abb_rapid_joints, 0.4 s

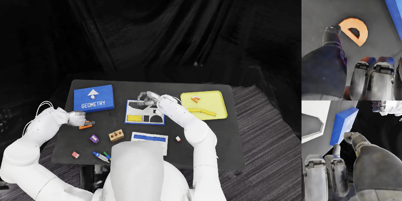R joints 81 -9 -36 41 -16 3 17, 573 47 96, -18 86 -48, -93 1 37, 21, tips -43 -81 197, -41 -108 196, -22 -77 99, -3 -78 93, 16 -85 82. L joints 106 -57 -57 66 -137 -50 36, 453 400 62, 33 8 -94, 24 -97 0, 94, tips -63 42 199, -66 151 196, -28 75 100, -8 77 94, 9 86 86. Camera 78 -28 1154, 43 -1 -90, -1 -100 0
T_ROB_R: MoveAbsJ [81.2,-9.5,-35.8,41.5,-15.9,2.7,16.7], vmax, fine, tool0;
T_ROB_R: g_MoveTo 21.0;
T_ROB_R: Set_thumb [-43.3,-81.5,196.7];
T_ROB_R: Set_index [-41.4,-107.8,195.9];
T_ROB_R: Set_middle [-22.3,-77.1,98.7];
T_ROB_R: Set_ring [-2.7,-78.1,93.0];
T_ROB_R: Set_little [15.9,-85.0,82.5];
T_ROB_L: MoveAbsJ [106.5,-57.1,-57.4,66.3,-136.9,-50.0,36.1], vmax, fine, tool0;
T_ROB_L: g_MoveTo 93.6;
T_ROB_L: Set_thumb [-62.6,42.2,198.8];
T_ROB_L: Set_index [-65.6,151.2,196.4];
T_ROB_L: Set_middle [-27.6,74.9,99.9];
T_ROB_L: Set_ring [-7.9,76.9,94.0];
T_ROB_L: Set_little [9.4,85.9,86.2];

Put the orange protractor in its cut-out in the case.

T_ROB_R: g_MoveTo 23.0;
T_ROB_R: Set_thumb [-43.3,-81.6,196.7];
T_ROB_R: Set_index [-41.3,-107.5,195.8];
T_ROB_R: Set_middle [-22.3,-77.2,98.6];
T_ROB_L: MoveAbsJ [103.8,-56.0,-57.2,63.8,-137.2,-51.6,34.8], vmax, fine, tool0;
T_ROB_L: g_MoveTo 96.0;
T_ROB_L: Set_thumb [-62.5,42.3,198.9];
T_ROB_L: Set_index [-65.5,151.0,196.4];
T_ROB_L: Set_ring [-7.8,76.8,94.2];
T_ROB_L: Set_little [9.4,86.0,86.1];
